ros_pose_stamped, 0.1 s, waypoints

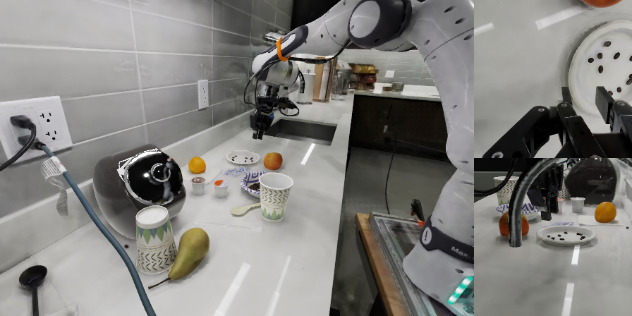R 520 -472 87, 12 22 -97, 48 84 25, 33. Camera 359 491 401, 23 -89 -40, -96 -27 3
pose: {position: {x: 0.5196, y: -0.4717, z: 0.0869}, orientation: {x: 0.252, y: 0.959, z: 0.122, w: 0.033}}
gripper: {position: 0.0328}

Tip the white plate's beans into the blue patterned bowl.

pose: {position: {x: 0.5229, y: -0.4671, z: 0.0688}, orientation: {x: 0.256, y: 0.959, z: 0.121, w: 0.032}}
gripper: {position: 0.0332}
